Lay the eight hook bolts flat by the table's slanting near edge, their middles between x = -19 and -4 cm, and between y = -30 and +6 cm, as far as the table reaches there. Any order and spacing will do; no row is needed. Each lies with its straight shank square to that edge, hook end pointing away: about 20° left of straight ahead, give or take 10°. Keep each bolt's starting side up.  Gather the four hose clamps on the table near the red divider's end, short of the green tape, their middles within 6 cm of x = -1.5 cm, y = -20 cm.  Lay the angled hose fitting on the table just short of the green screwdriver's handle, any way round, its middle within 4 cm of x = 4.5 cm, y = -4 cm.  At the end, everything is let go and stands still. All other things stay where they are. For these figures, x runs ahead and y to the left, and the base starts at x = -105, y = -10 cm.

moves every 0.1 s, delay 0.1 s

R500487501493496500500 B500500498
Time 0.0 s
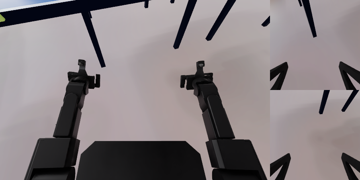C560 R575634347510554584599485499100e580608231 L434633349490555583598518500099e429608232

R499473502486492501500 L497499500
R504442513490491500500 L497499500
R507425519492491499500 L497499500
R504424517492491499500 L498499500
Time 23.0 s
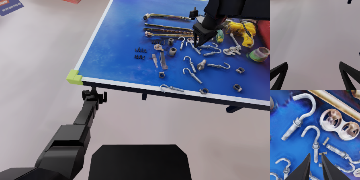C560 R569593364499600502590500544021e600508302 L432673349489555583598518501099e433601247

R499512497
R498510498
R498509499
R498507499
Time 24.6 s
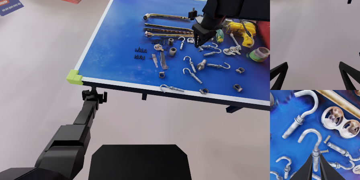C560 R569589363503600501590497544013e601508301 L432673349489555583598518501099e433601247

R497490501
R497491501
R497491501
R497491501
R499491502
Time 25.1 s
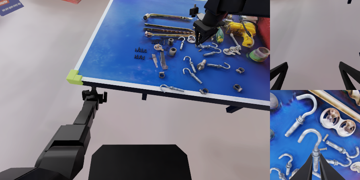C560 R568589363502600500590498544013e601507301 L432673349489555583598518501099e433601247

R499492501
R499496500
R499498499
hold
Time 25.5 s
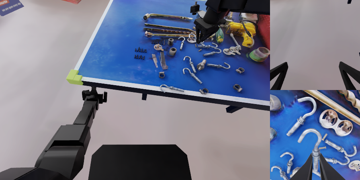C560 R568587364501600501590499544013e602506300 L432673349489555583598518501099e433601247

hold
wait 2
R502499491501504500490
R504499481501509500490
R506499468499508501490
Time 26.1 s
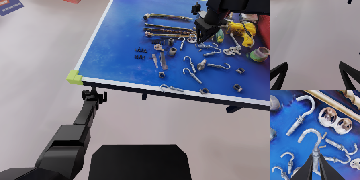C560 R570587361501600502593498537013e605505298 L432673349489555583598518501099e433601247

R505500463499507501490
R502500470500504501490
R501500469499503501490
R503500466499505500490
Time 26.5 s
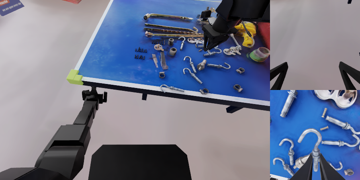C560 R573587349501600502596499526013e613504291 L432673349489555583598518501099e433601247

R504500466499505500490
R505501465499505500490
R505502464500505500490
R505502465499504500490
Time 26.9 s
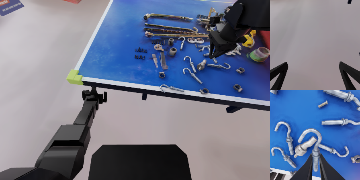C560 R576587336501600503599499516013e620504284 L432673349489555583598518501099e433601247

R505502464499505500490e518507479
R504501463499507500490e518508479
R502504469499504501490
R503509469498504500490
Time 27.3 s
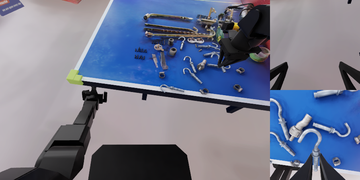C560 R579585324500600502600499506013e627505276 L432673349489555583598518501099e433601247

R504508469499508500490
R503513469498509501490
R502519474497509501490
R499522482497507500490
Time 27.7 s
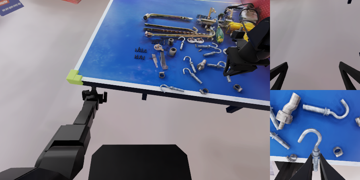C560 R581589315501600503600499490013e631508271 L432673349489555583598518501099e433601247

R499521487498506500490
R499520491498503501490
R498519493
R500517495
